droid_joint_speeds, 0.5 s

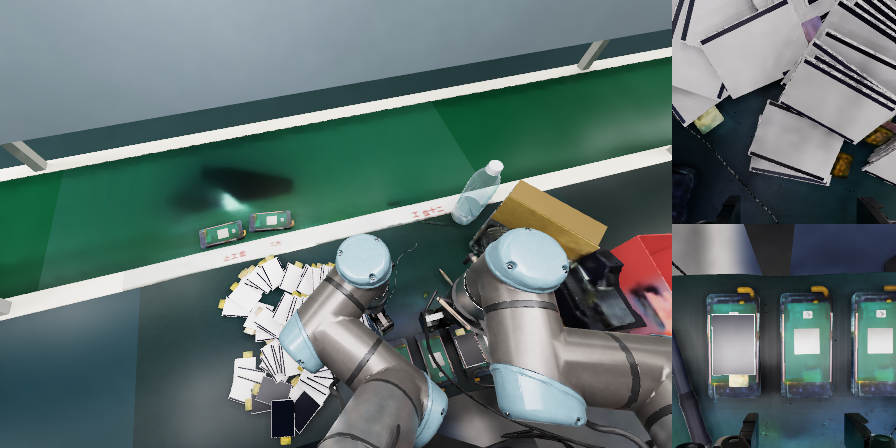R joints 70 -114 142 -118 -90 -19, 302 -220 110, 0 0 -100, 2 100 0, 60. L joints 35 -75 123 -145 -93 20, 386 -98 37, 2 -13 -99, 97 26 -1, 78. Camera 224 23 735, 48 -13 -87, -26 -97 0

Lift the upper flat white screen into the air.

[0.00, 0.00, 0.00, 0.00, 0.00, 0.00, 0.32, -0.02, 0.01, -0.02, 0.11, 0.03, 0.12, 0.11]
